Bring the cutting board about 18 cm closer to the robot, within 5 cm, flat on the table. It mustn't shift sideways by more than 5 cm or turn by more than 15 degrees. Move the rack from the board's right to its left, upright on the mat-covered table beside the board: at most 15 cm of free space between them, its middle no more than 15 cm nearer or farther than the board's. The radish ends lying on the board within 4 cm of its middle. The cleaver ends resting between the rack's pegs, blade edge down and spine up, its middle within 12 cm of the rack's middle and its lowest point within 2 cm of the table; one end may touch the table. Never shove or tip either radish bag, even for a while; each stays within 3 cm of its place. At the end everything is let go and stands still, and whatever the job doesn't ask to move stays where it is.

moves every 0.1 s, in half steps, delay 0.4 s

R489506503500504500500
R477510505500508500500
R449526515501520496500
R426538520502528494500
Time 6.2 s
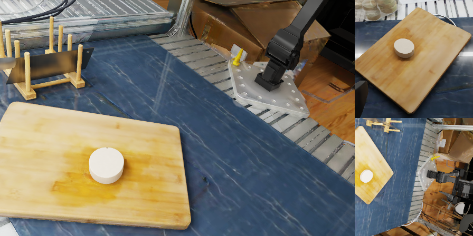C537 R534528384443562447432501574086

R398552528502538492492
R384558532502544492492
R377562536502548494493
R375564535504548493500
R375562535504548493492
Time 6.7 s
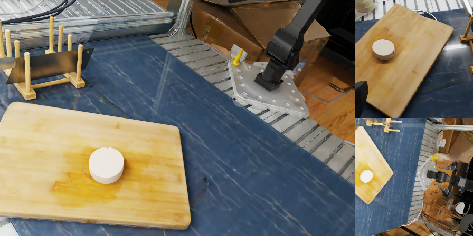C537 R522535387437565457444501583083

R373560534502548492500
R393552530502540494500
R407548527501536496500
R439528518501524498500
R461516510501516498500
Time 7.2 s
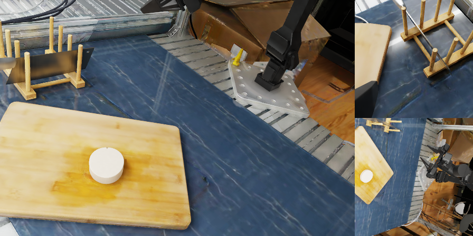C537 R492552395430570487481499598070

R482506503500506500500
R494500500
hold
hold
hold
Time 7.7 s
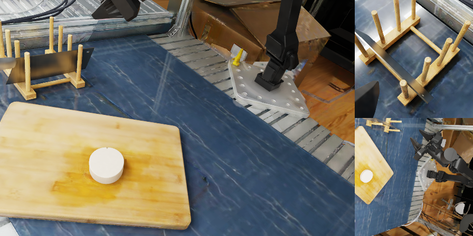C537 R475562400432573505504498600069

R491508503499502496489
R482518505499502489489
R466540508498502480481
R455556510499502472488
R453562510497502470475
R456562511497502470491
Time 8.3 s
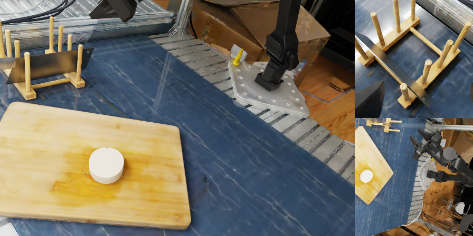C537 R473563400433574505505498600058

R468556508499502483491
R477550505500500494507
R485550499
R487548500
R491542501
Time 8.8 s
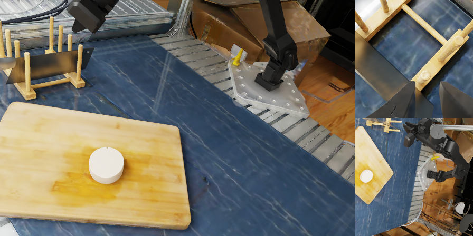C537 R464577404452587505507498600022

R493536502
R496518501500500500490
R498504499500502500490
R500502500500500500482
R499500502500500500488
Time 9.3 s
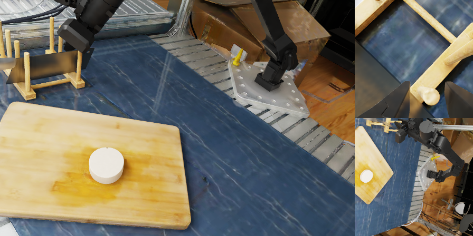C537 R461588404453588505506498600025

R499500502500500500493
R500502500500500500493
R502502501500500500494
hold
hold
